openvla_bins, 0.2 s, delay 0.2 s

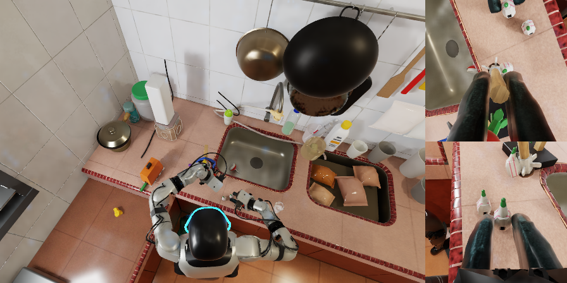R 103 277 1115, -72 -16 67, 50 -79 35, 17. L 19 192 1090, 49 38 78, -64 77 2, 12. Camera 1131, 2 -54 -84

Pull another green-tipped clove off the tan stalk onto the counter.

128 133 130 122 123 125 5 128 128 128 128 128 128 0
